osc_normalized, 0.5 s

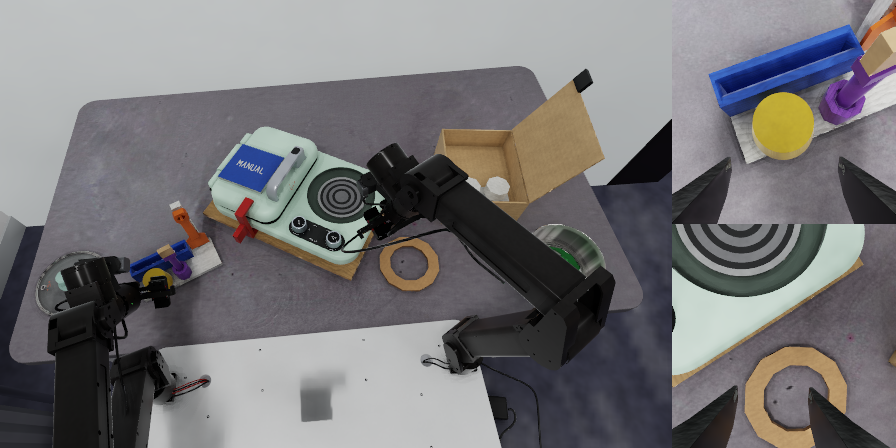R 249 -181 170, 32 7 -94, 41 -91 7, 42. L 182 331 93, 57 3 -82, 4 -100 0, 65. Camera -146 -44 865, 50 -3 -87, -9 -100 -1

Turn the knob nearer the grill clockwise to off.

[0.098, 0.393, -0.014, -0.033, 0.018, 0.384, -0.09, 0.000, 0.000, 0.000, 0.000, 0.000, 0.000, -0.50]
